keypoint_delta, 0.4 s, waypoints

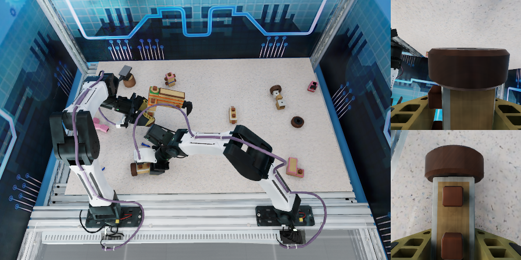R -190 898 347, -57 81 -12, -20 1 98, 31. L -180 775 507, 84 55 -3, -6 15 99, 42. Camera 933, -2 87 49, 100 2 0

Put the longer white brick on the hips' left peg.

R514431491529523536529514509 L500500500501498487499502513
